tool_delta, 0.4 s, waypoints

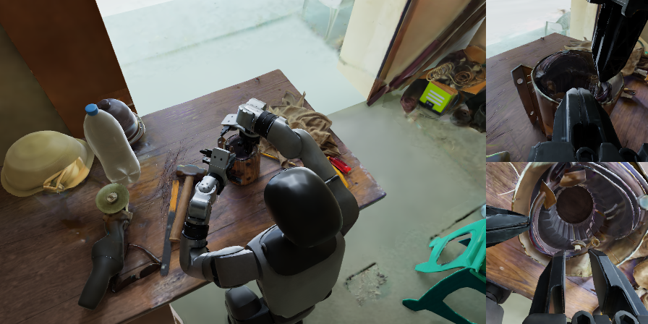R 19 825 631, -6 100 2, 44 1 90, 21. L -31 823 601, 43 23 87, 90 0 -44, 0. Camera 973, 0 82 58, 100 0 0

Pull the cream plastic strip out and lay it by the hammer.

R498501510500499500499 L491502503499499499500
